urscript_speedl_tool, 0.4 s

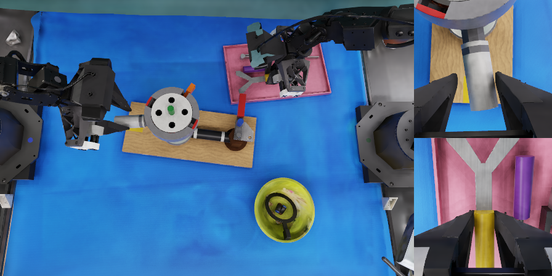R 172 627 286, -25 97 -1, -12 -2 99, 15. L -144 529 152, 57 82 -3, -8 2 -100, 32. Camera 668, 3 98 21, 100 -3 0

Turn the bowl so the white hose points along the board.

speedl(in_tool([0.001, 0.000, 0.001, 0.00, 0.00, 0.00]), a=5) # right
rq_move(255) # right
speedl(in_tool([0.000, -0.005, 0.000, -0.05, 0.01, 0.06]), a=5) # left
rq_move(139) # left
